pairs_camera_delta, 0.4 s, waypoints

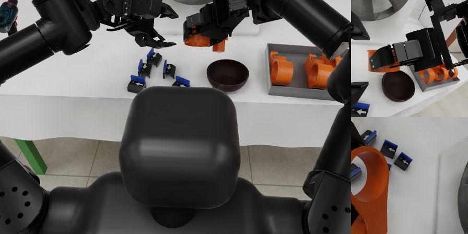R 60 -225 918, -41 21 89, 91 4 41, 75. L -7 -238 869, 78 4 63, -7 100 3, 69. Camera 685, -2 -68 -74

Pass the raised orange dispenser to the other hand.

R: position x=+1 y=-1 z=-1 rotation rx=+0.1 ry=+0.0 rz=+0.2 grip=-41 | L: position x=+36 y=+4 z=+36 rotation rx=+1.2 ry=+0.5 rz=+0.2 grip=-1
